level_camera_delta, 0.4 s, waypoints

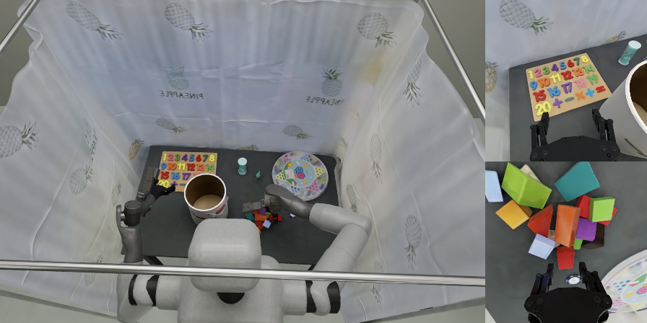R 151 1313 519, 10 99 11, -4 -11 99, 44. L -339 1155 605, 23 58 78, 96 1 -29, 72. Camera 1366, 0 85 53, 100 0 0

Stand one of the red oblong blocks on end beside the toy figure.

R501524502500500499501
